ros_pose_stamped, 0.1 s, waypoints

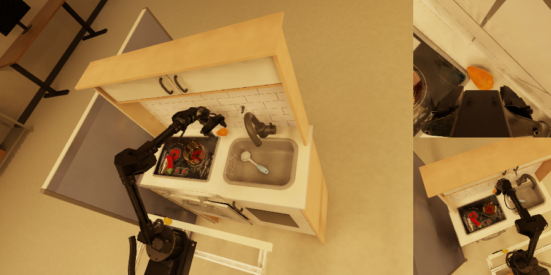R 426 -39 61, 22 2 -98, 69 -71 14, 48. Camera 16 -499 744, 40 54 -74, 29 -84 -46
pose: {position: {x: 0.4265, y: -0.0392, z: 0.0607}, orientation: {x: 0.918, y: 0.381, z: 0.104, w: 0.035}}
gripper: {position: 0.0476}

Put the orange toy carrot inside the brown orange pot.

pose: {position: {x: 0.4319, y: -0.0409, z: 0.0334}, orientation: {x: 0.917, y: 0.385, z: 0.102, w: 0.037}}
gripper: {position: 0.0488}
